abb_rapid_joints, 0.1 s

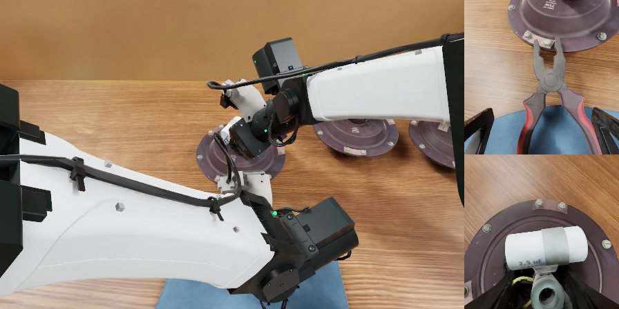R joints 25 116 78 -16 -13 -19, 442 0 88, 42 45 -79, 75 -67 2, 38. L joints -63 107 58 -29 -47 -65, 265 0 71, 71 20 -67, 18 -98 -9, 90. Camera 1 -1 531, 67 3 -74, 3 -100 -1
T_ROB_R: MoveAbsJ [25.0,115.8,78.1,-16.3,-13.2,-19.2], vmax, fine, tool0;
T_ROB_R: g_MoveTo 38.5;
T_ROB_L: MoveAbsJ [-62.9,106.6,57.7,-28.8,-46.7,-65.5], vmax, fine, tool0;
T_ROB_L: g_MoveTo 89.7;

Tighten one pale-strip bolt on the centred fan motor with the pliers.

T_ROB_R: g_MoveTo 31.3;
T_ROB_L: MoveAbsJ [-62.5,109.2,61.3,-30.9,-44.5,-72.4], vmax, fine, tool0;
T_ROB_L: g_MoveTo 93.0;
